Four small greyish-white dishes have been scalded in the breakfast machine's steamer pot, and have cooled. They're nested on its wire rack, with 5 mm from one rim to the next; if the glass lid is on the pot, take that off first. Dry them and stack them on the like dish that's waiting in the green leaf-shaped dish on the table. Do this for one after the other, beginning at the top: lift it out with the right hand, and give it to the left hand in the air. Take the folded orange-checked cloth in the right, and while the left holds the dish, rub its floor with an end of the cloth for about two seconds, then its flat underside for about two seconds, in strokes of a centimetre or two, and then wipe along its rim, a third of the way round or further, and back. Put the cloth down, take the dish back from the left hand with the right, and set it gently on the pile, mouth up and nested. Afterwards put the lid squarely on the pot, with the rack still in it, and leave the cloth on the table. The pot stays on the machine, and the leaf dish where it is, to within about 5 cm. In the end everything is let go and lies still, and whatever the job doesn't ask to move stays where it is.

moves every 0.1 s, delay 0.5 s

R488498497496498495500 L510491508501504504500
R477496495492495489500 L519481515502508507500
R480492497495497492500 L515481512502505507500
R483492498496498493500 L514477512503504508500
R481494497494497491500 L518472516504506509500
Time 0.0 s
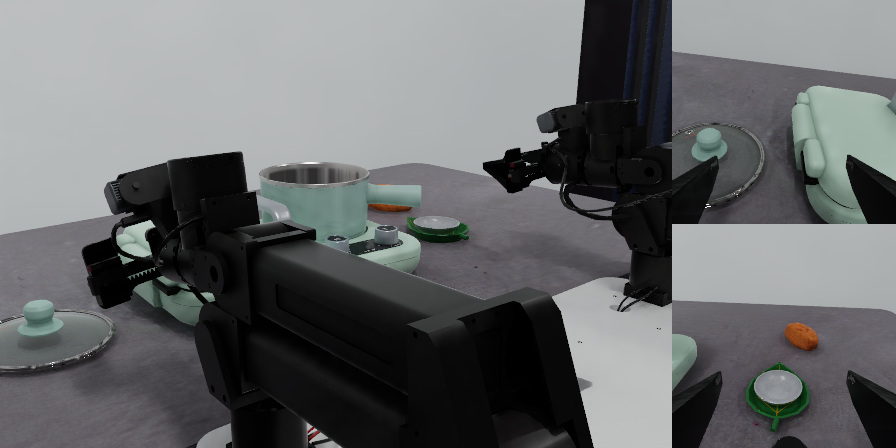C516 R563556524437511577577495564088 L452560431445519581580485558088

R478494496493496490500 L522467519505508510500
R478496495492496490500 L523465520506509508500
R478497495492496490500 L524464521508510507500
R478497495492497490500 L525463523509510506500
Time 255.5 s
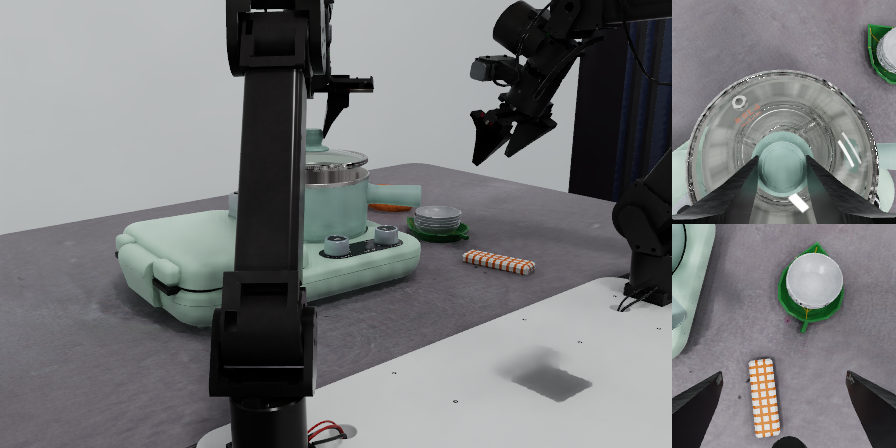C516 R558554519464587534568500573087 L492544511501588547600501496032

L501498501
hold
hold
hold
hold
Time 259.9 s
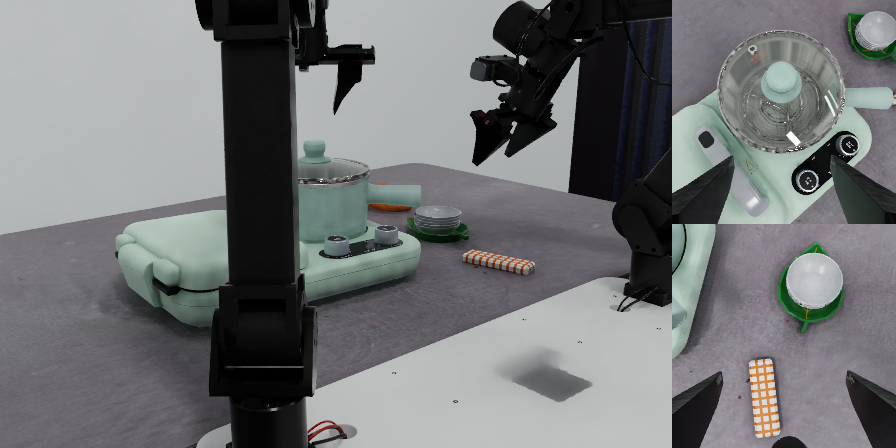C516 R558554519464587534568500573087 L492533489503584554600500495066

L499497495
L499498498
hold
hold
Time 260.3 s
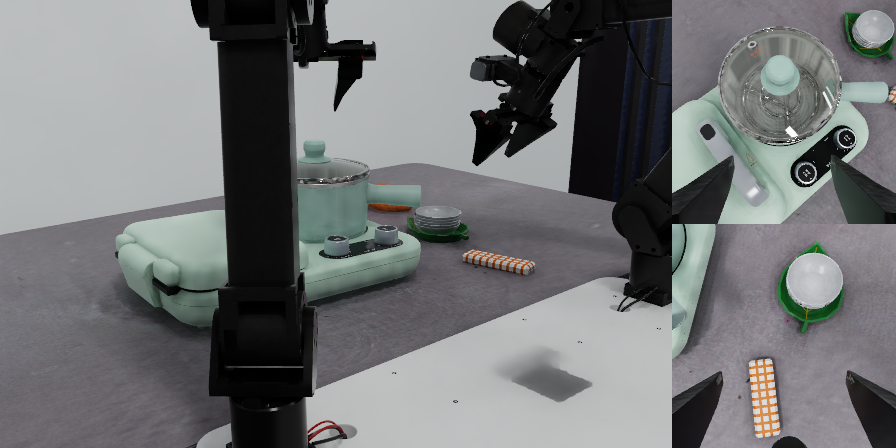C516 R558554519464587534568500573087 L492531486503584555600500494066

hold
L499499499
hold
hold
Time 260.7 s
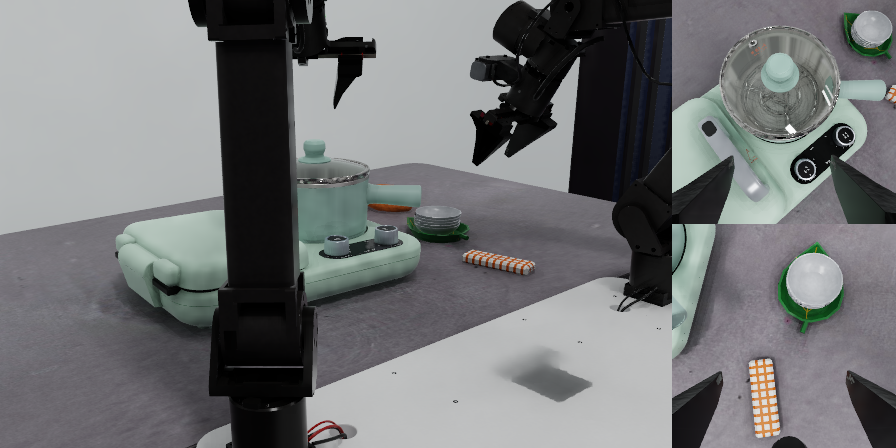C516 R558554519464587534568500573087 L492530485503583555600500494066

hold
hold
hold
hold
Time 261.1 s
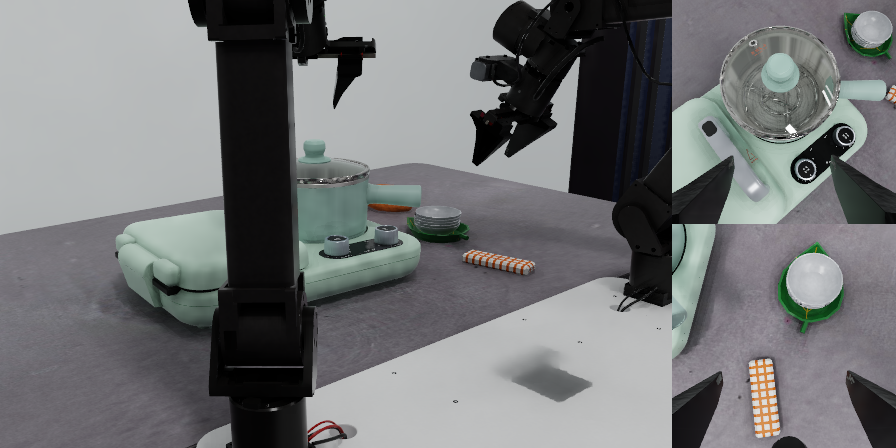C516 R558554519464587534568500573087 L492530485503583555600500494066

hold
hold
hold
hold
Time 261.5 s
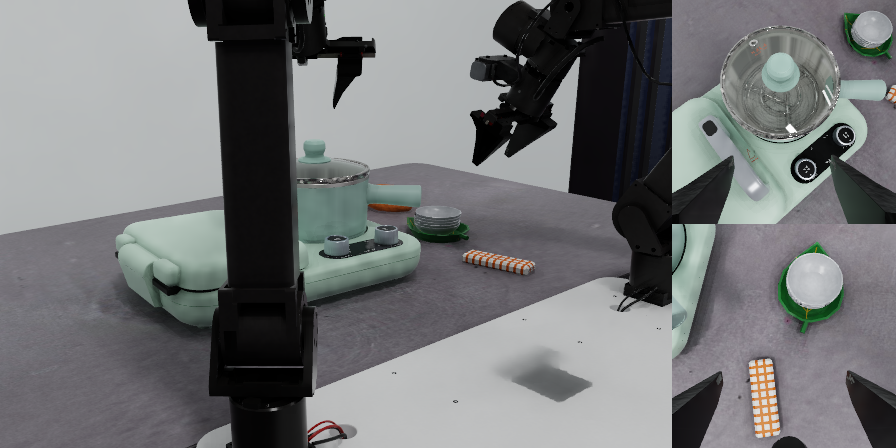C516 R558554519464587534568500573087 L492530484503583556600500494066

hold
hold
hold
hold
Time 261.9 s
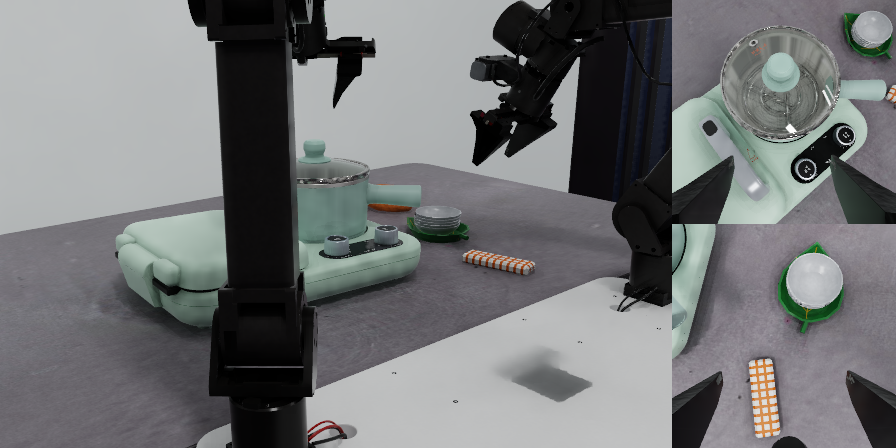C516 R558554519464587534568500573087 L492530484503583556600500494066

done
